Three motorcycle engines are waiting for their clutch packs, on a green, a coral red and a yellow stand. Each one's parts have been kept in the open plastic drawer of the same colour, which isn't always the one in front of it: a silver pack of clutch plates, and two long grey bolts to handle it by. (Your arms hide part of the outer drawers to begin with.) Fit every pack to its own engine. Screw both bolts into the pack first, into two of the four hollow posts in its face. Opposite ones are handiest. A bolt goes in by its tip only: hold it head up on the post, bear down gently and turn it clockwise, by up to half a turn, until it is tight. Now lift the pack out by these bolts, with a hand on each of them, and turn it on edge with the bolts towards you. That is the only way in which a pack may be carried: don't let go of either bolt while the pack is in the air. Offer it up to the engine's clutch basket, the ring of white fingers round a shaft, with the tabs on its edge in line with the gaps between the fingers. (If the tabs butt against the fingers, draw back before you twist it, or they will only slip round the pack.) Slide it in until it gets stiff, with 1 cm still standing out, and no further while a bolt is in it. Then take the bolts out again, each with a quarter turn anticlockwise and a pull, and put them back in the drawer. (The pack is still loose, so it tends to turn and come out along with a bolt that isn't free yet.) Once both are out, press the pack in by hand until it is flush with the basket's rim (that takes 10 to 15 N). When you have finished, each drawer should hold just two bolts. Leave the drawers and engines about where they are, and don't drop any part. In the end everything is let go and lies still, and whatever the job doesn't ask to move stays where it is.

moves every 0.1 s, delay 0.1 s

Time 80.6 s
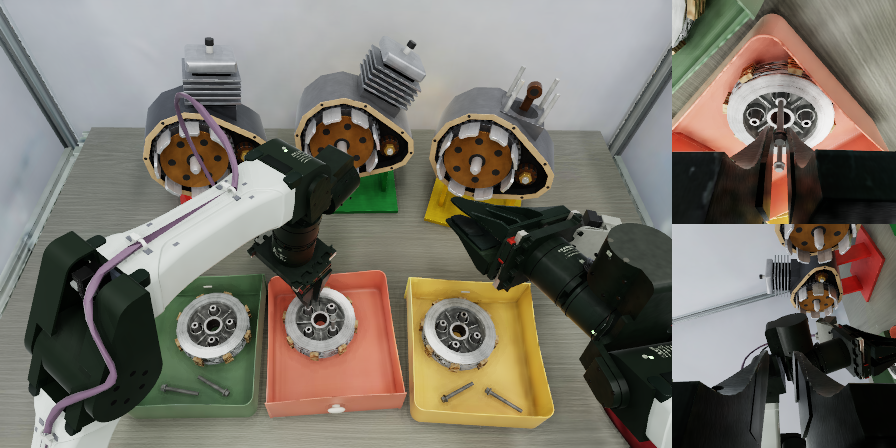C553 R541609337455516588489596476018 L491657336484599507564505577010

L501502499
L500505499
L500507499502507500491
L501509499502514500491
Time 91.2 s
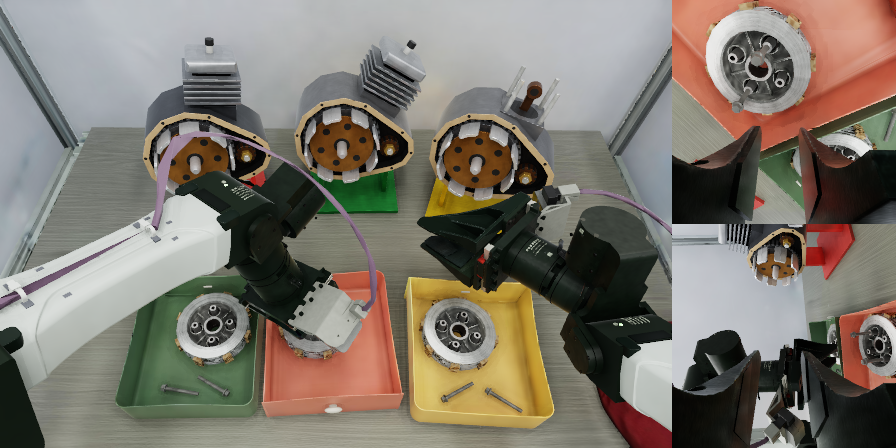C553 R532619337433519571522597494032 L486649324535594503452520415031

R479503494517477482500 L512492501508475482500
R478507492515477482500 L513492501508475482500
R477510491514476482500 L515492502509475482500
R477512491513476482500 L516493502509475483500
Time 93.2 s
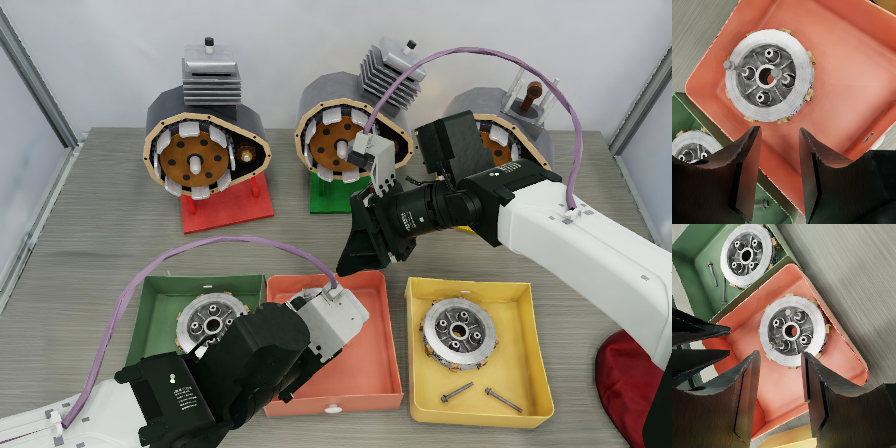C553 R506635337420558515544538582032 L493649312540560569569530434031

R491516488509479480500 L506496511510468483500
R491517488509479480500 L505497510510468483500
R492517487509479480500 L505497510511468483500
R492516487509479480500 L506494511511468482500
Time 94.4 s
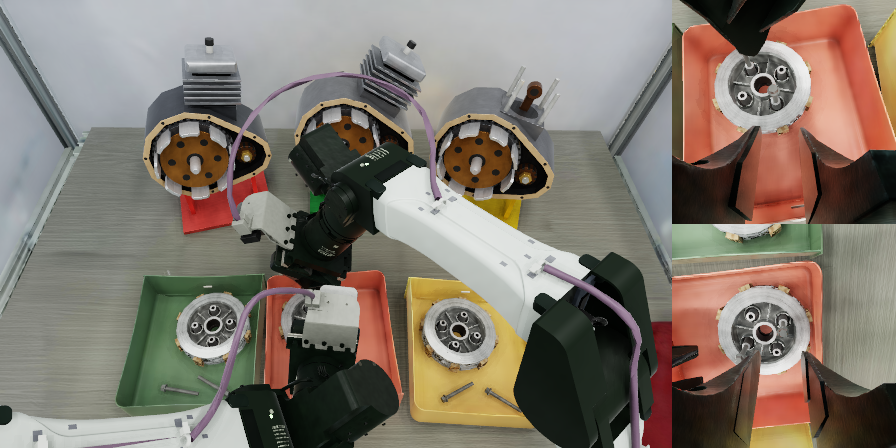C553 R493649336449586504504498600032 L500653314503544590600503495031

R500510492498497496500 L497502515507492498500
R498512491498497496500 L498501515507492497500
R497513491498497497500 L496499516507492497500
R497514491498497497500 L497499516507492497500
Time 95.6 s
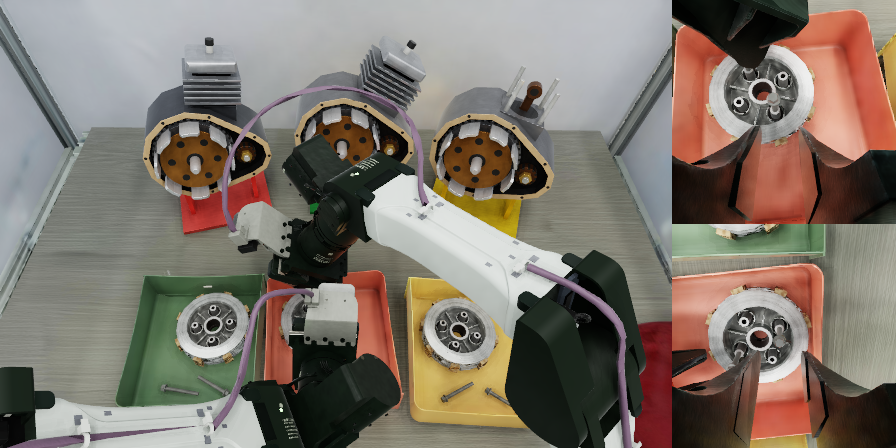C553 R492653336451587504503497600032 L500656318500542591600502499031

R502504492497498498500 L497494506505496499500
R502503494498499498500 L498496503503497500500
R503502496 L498498501
R501500497
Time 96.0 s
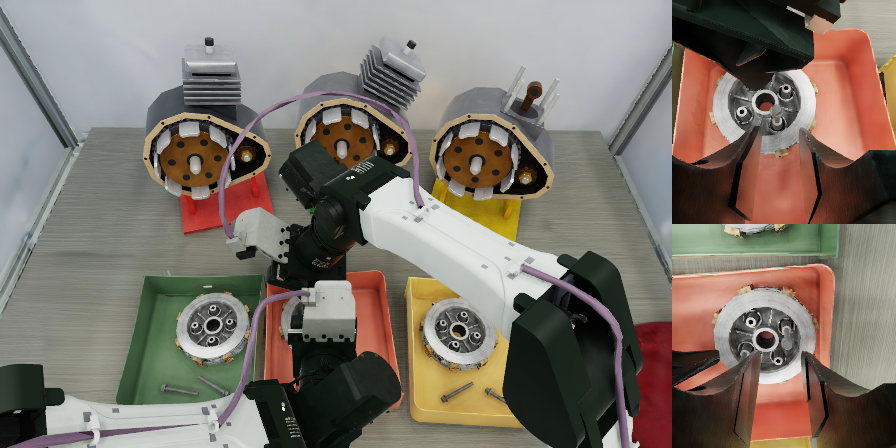C553 R492654334453588502501499600032 L499655320497538592600500503031

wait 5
R500498501
R500498501
R500498501
R500498501
R499502502 L501502504
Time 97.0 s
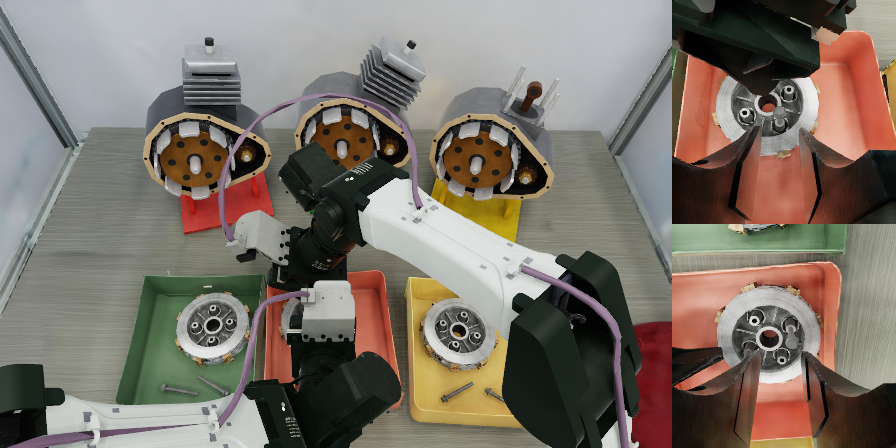C553 R492654333453588501501499600032 L499655320496538592600501504031

R498506503 L501504508
R498506503 L501504508
R496508504500499501500 L502504510
R495509506 L504501509
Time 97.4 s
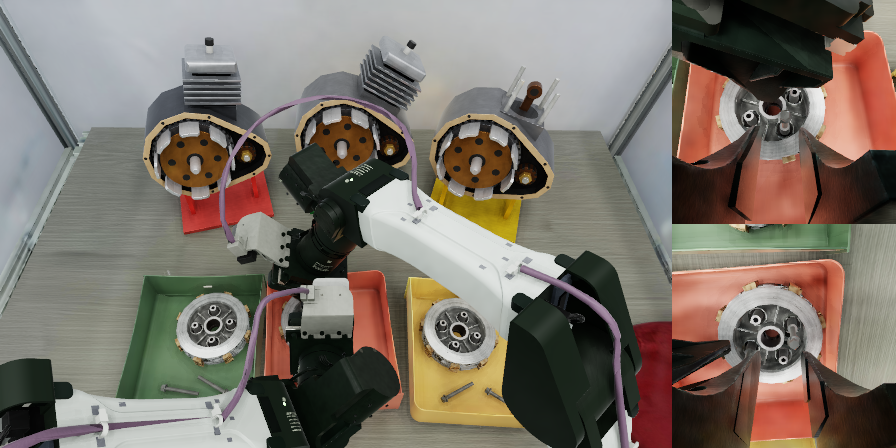C553 R493655333454589500501500600032 L498656321494539592600502505031

R494511507 L505501510501502498500
R494513507 L505501510501502498500
R493512508 L506501510501503498500
R493511508 L506502510500503498500
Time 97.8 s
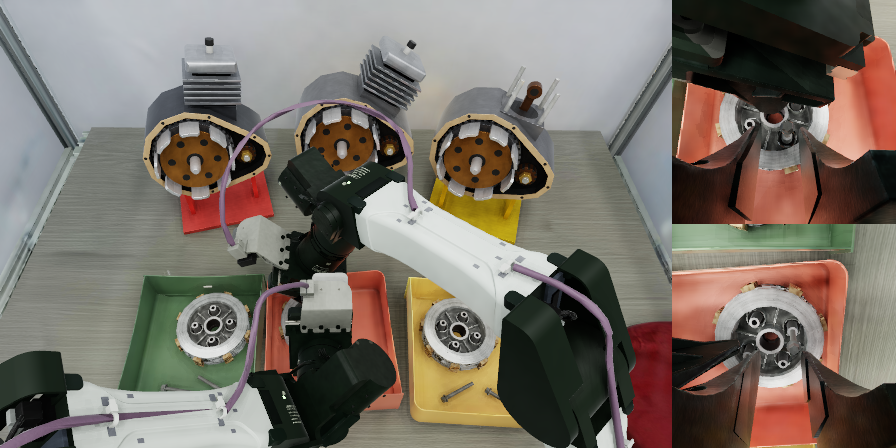C553 R492657334454589500501501600032 L498657324494538592600503505031

R494510507 L506500509500503498500
R495508506 L506500506500502498500
R495507505 L507498503501502498500
R496506505 L507497502501502497500
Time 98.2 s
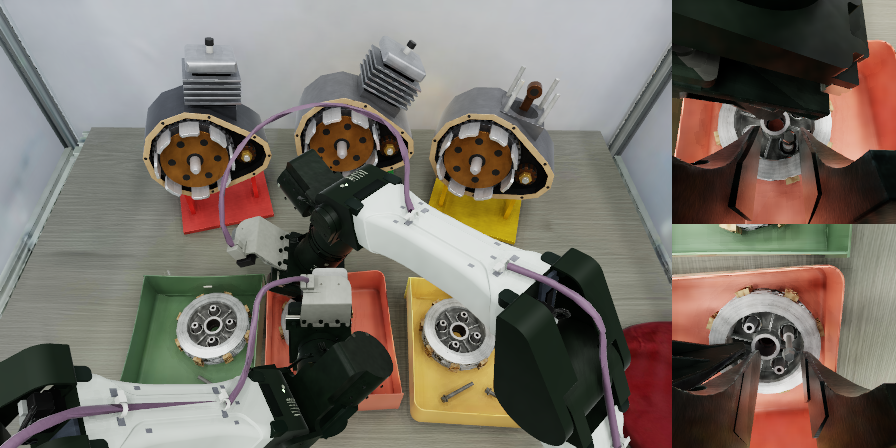C553 R492658334454589500501500600032 L498658326494539592600503505031

R496506505 L506498502501503498500
R496506504 L506498501501502498500
R497505504 L505498501
R497502502 L503500500
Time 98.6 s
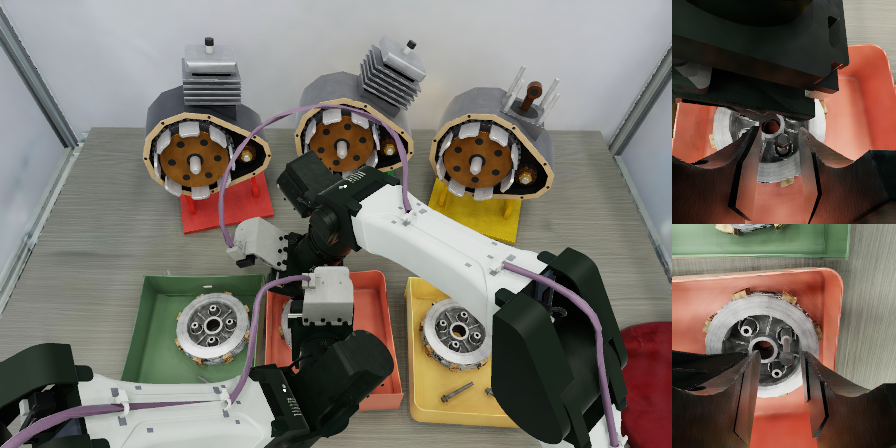C553 R491660335454589500501500600032 L499657326496538593600501504031

R498499502 L502501500
R499498501
R500498500
hold
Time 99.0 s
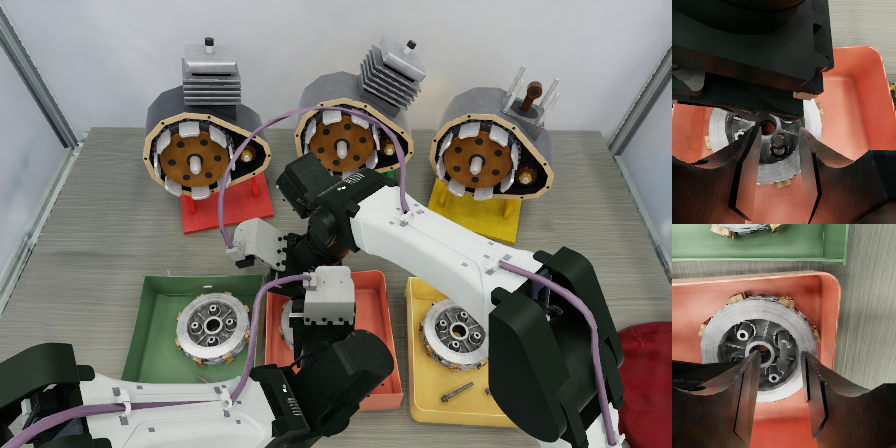C553 R491660335453588501500499600032 L499657326497538593600501503031

hold
hold
R500499500500499500468 L499500499500500500469
R500499500500499500468 L499500499500500500469
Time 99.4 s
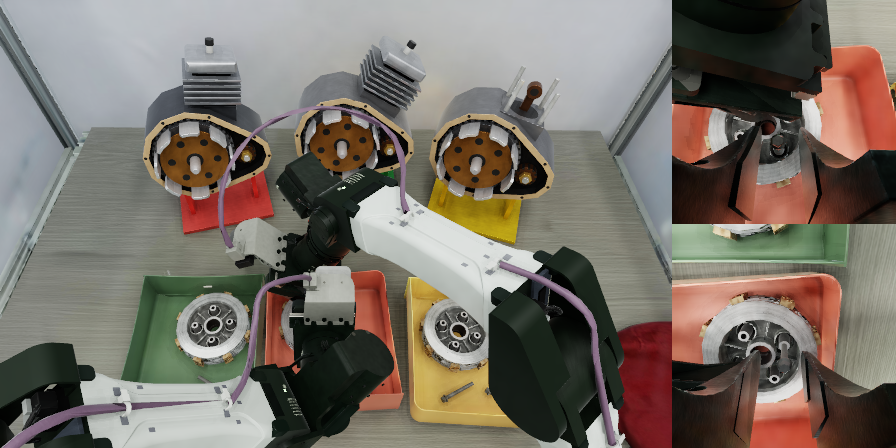C553 R491660335453588500500500600026 L499657326497538593600501503026

R500499500500499500480 L499500499500500500479
R500499500500500500493 L499500499500500500492
R500499500500500500493 L499500499500500500492
R500499500500500500493 L499500499500500500492
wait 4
R501493495 L501495494
R501488490 L502490488500501500492
R501474487 L501476486
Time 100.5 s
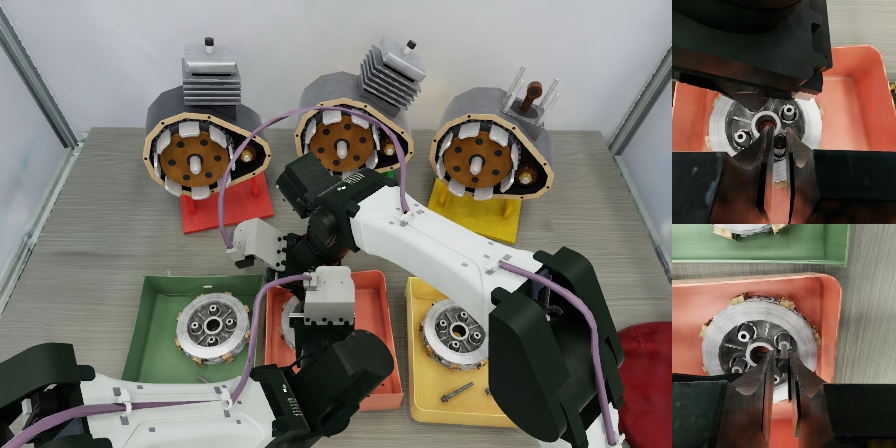C553 R491660335452588500500500600008 L499657326496538593600501503009

R503461485 L501462484
R501440489 L499442489
R500421496503501501493 L498424497502498498492
R500428502506502502493 L498431504504497497492
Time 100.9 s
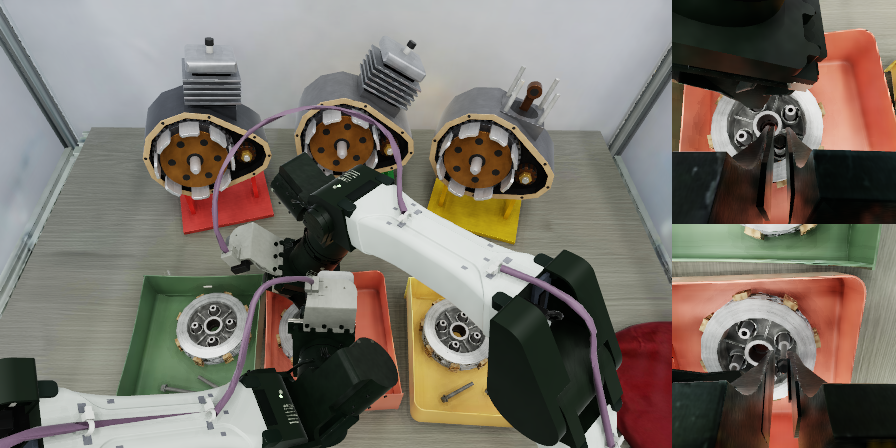C553 R491653331455589495498504600008 L499649322498541591600504501009

R500434505508507507493 L497440503507501502492
R501447505509511511493 L496454500508507509492
R499446506512515514493 L494455501511511514492
R495436506516516519493 L490448503515513514492
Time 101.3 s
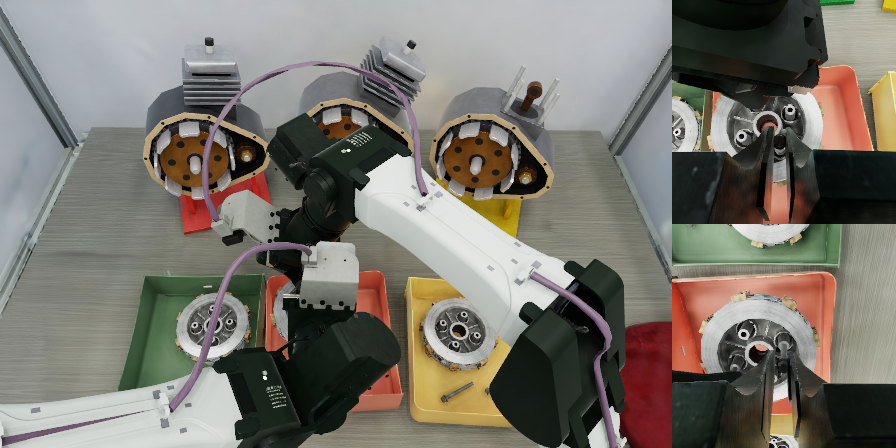C553 R490642332452587499501501600008 L498639322499539592600507498009

R492434508518518521493 L487447507518513514492
R492439511518519522493 L486452509519513515492
R491446514518520522493 L486459510519513516492
R489451514518520522493 L484464511518513517492
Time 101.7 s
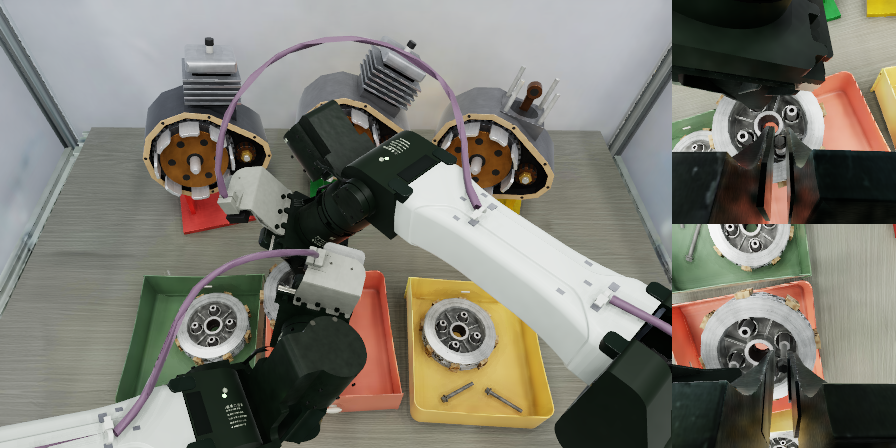C553 R490632332441579516514491599008 L496631321511529595596522482009

R486452515519520523493 L480465514519512516492
R484450516520521525493 L478463516520511515492
R484450516520521525493 L477463517521511514492
R484450516520521526493 L477463517521512514492
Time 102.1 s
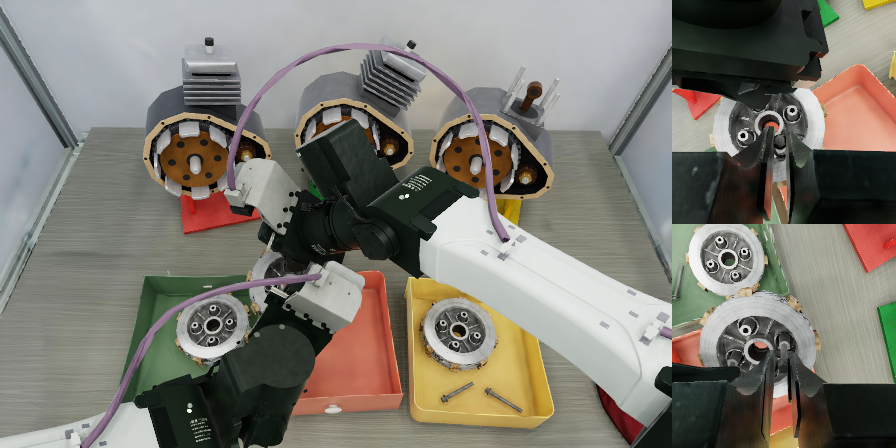C553 R487629334434568534531483594008 L492630322523522595586540470009

R484451516520521526493 L476464518522512514492
R484452515520521527493 L475464518522512514492
R484452515520521527493 L474464518523513513492
R484451515520521528493 L474463519524513513492
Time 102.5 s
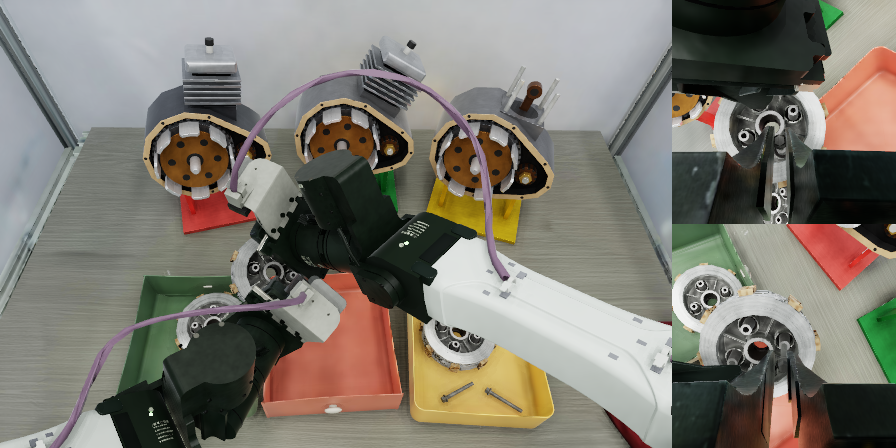C553 R483628336433551554549477584008 L484631325537517591571558461009

R484450515521521529493 L474463520525513513492
R484450515521521530493 L474462521527513513492
R483451515521521530493 L473462521527513513492
R481452515521520531493 L470463522528513513492
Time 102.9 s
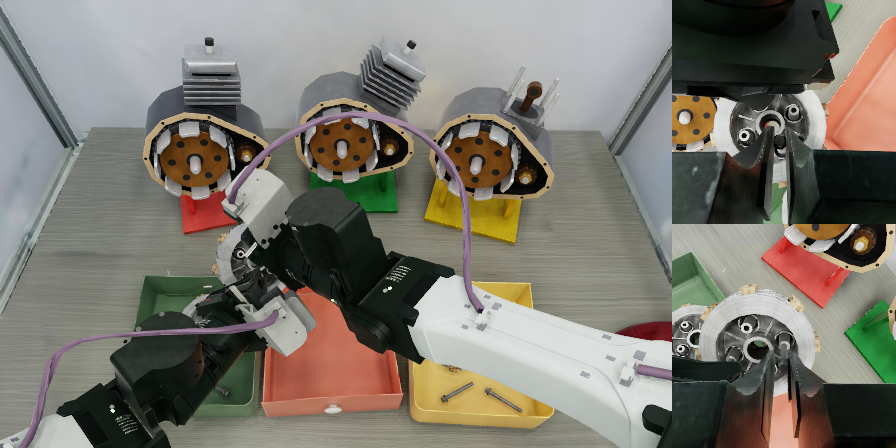C553 R479628339436536568563474574008 L478632328549514586557570456009

R478456515521520532493 L467467523527512514492
R478459515521520533493 L467469523528513515492
R478459514521520534493 L468469523528513515492
R480455514522520535493 L472468523529515515492
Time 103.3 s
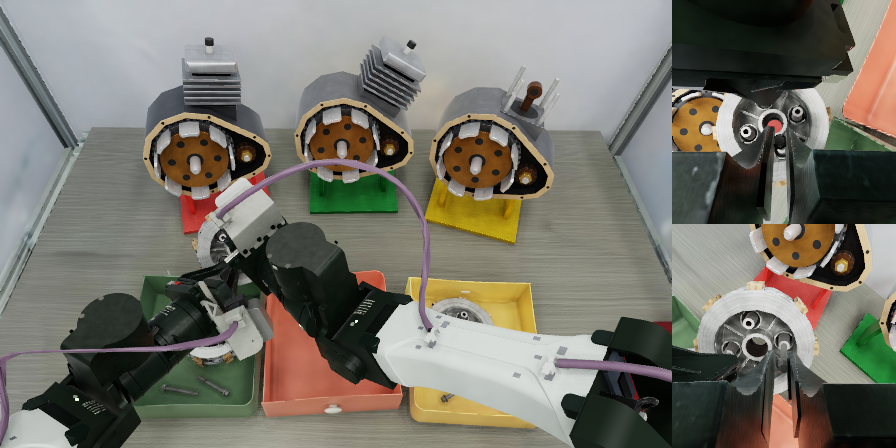C553 R472631343443517581576474559008 L466635334560512579539582458009

R481452514523520537493 L476468523530517516492
R481445516524521538493 L478468523531519516492
R482437519525521540493 L480465525532520517492
R492429516522518536493 L491458520530517512492
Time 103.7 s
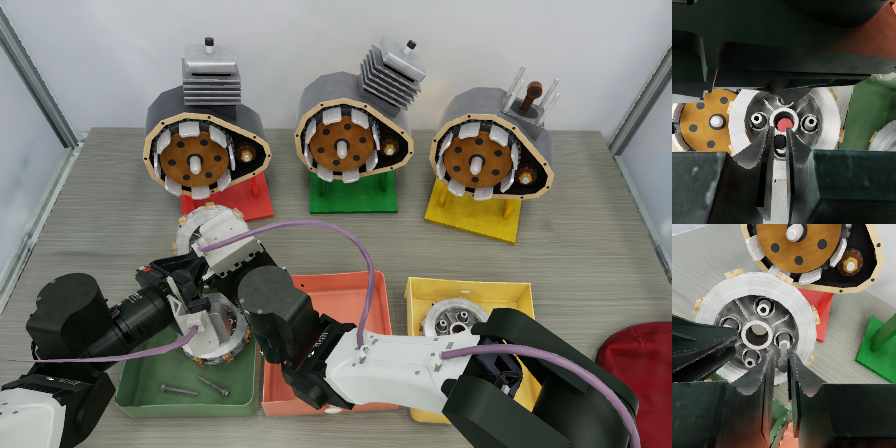C553 R463640347453502588586477546008 L455640340567514573523589461009

R503424510519514532493 L502454514527514508492
R510422504515510528493 L509453507524511505492
R510424503514508526493 L508454507522508504492
R503432506515510528493 L501461512521510506492
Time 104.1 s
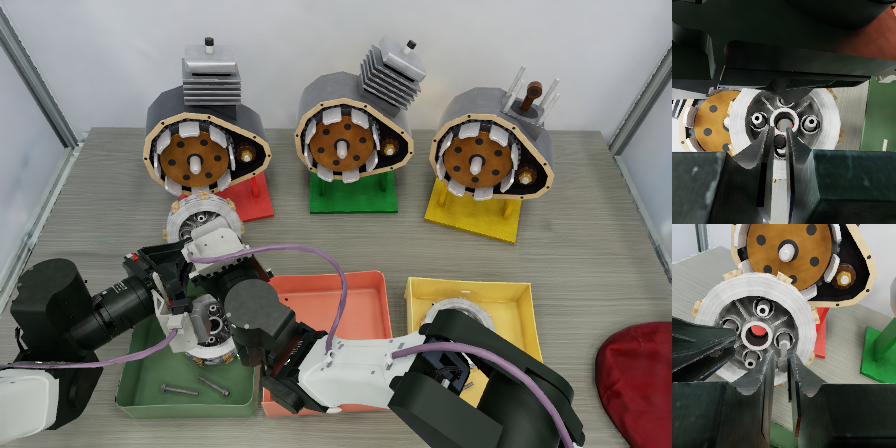C553 R462639349459493591590480539008 L453638343571512569517593467009

R500435507516510528493 L497465514521511507492
R497442511516509528493 L493471518519510507492
R498456510513507523493 L495482515514509506492
R499463509511505520493 L496488513511507505492
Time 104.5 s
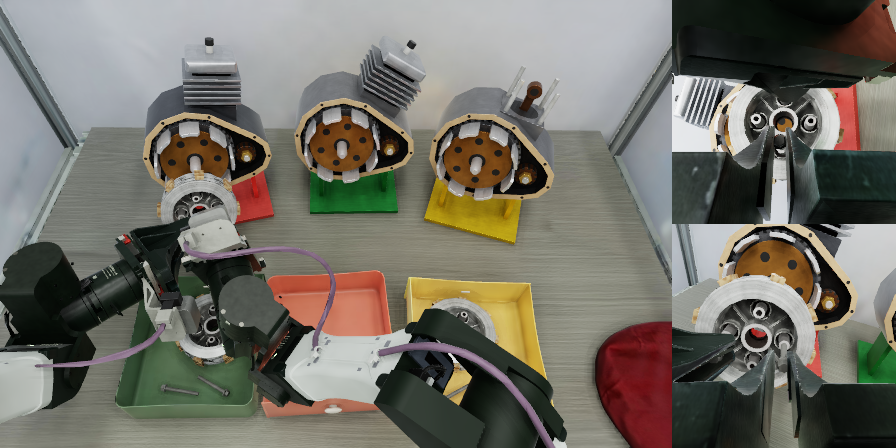C553 R460633353468482593594487530008 L451633347575507565511597477009

R500463508510504519493 L496488512510506504492
R501462507510503519493 L497486511510506504492
R501461507510503518493 L497486511510505504492
R501461507510502518493 L497486510509505503492
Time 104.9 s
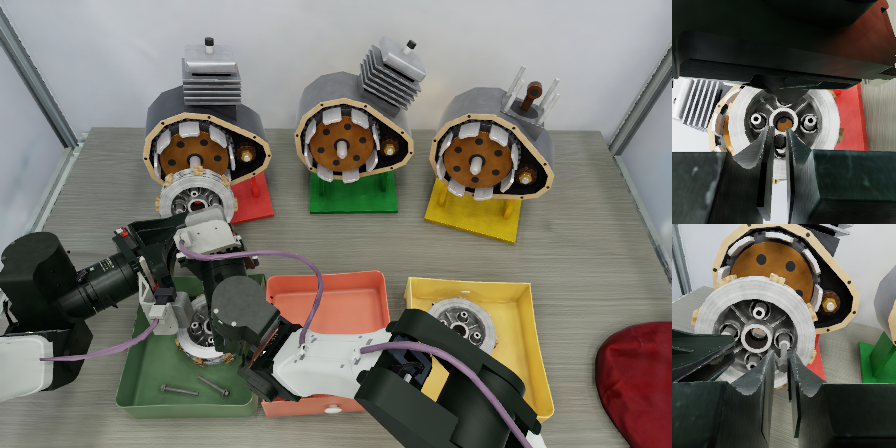C553 R458634356472479594596489526008 L449634350577507563507598480009

R501463506510501517493 L497488510508504503492
R501464505510501517493 L498488509507504503492
R502463503509500516493 L499488507507504503492
R503462501509500515493 L500488505507503502492
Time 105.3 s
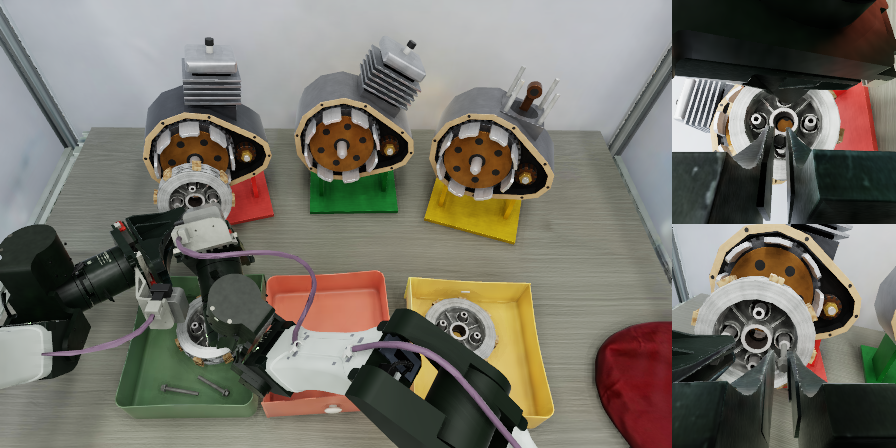C553 R457634358474477594597491524008 L448634352578507562505598482009

R504462499508500515493 L501488503506503501492
R504462499508499515493 L502487503506503501492
R504462499508499515493 L502487503506503501492
R504462499508499515493 L501487503506503501492
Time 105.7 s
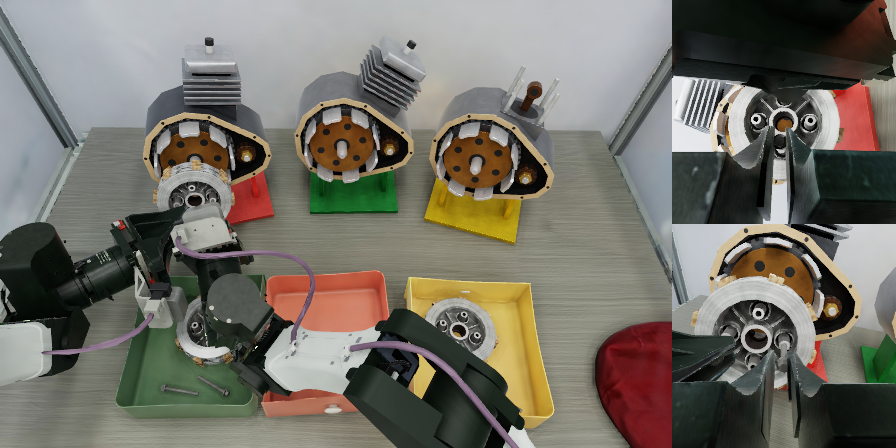C553 R457634358475476594597492524008 L448634352579507561505598482009

R503464498508499514493 L501488503506502501492
R503467497508499513493 L501491502505502501492
R502472497506499511493 L501495501503501501492
R502479497505499508493 L500498501
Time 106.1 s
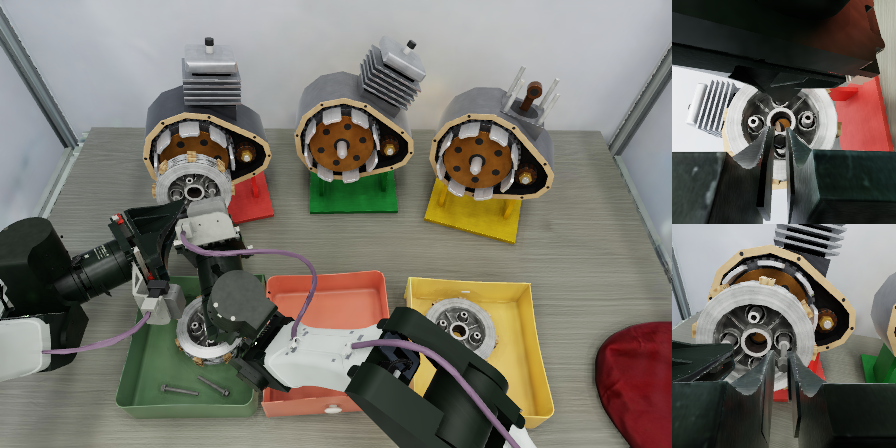C553 R458628359478469593597498523008 L449632353581505559504599486009

R501488498503499505493 L499497501
R501493498501499503493 L498498503
R500496499 L497499502
R500497499 L497500502499497500492
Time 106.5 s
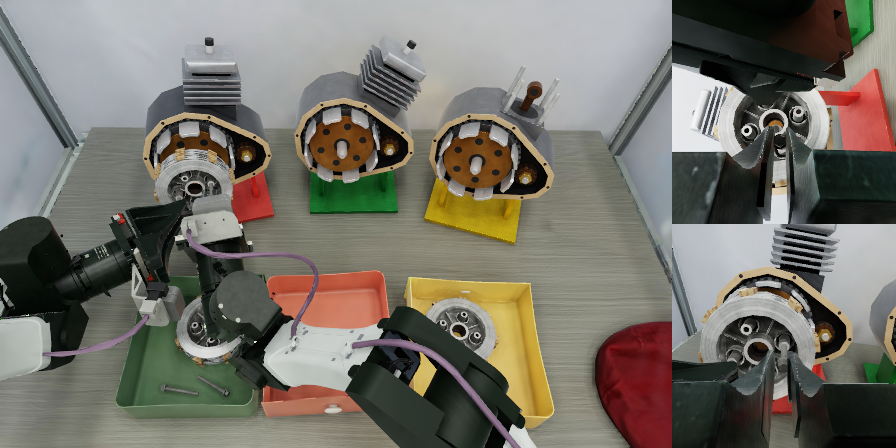C553 R458626359479467592597501523008 L449631353582505558503599488009

R500498499 L497500502
R500498499 L498500502
R500498499 L498500502
L498500502
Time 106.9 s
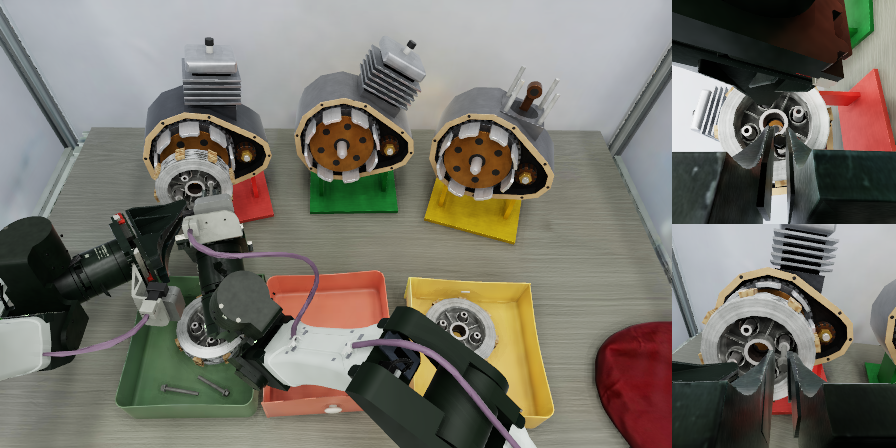C553 R458626359479466592597502523008 L449631353582505558503599488009

R500498499 L498500502
R500498499 L498500502
L497500502
L497500502
L497500501
L498500501
R500498499 L498500501
R500498499 L498499501
